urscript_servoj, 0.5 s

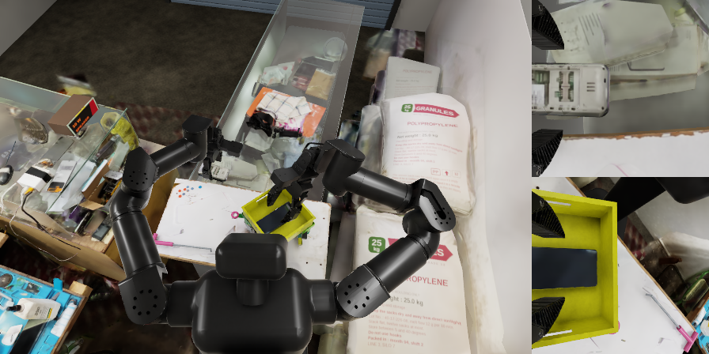R joints -99 -57 78 -127 -41 37 80, 308 -78 164, -29 41 -87, 82 57 0, 66. L joints -104 25 -114 -70 21 23 -73, 582 165 12, 0 1 -100, -96 30 0, 87. Camera -159 -7 1091, 55 -3 -84, -2 -100 3
servoj([-1.7291, -1.0018, 1.3605, -2.2199, -0.7235, 0.6426, 1.4047]) # right
rq_move(94) # right
servoj([-1.8229, 0.4412, -1.9966, -1.2152, 0.3730, 0.3930, -1.2767]) # left
rq_move(43) # left

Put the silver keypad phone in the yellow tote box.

servoj([-1.7641, -0.9899, 1.3360, -2.2023, -0.7485, 0.6627, 1.4343]) # right
rq_move(92) # right
servoj([-1.8058, 0.4374, -1.9988, -1.2060, 0.3700, 0.3917, -1.2622]) # left
rq_move(42) # left
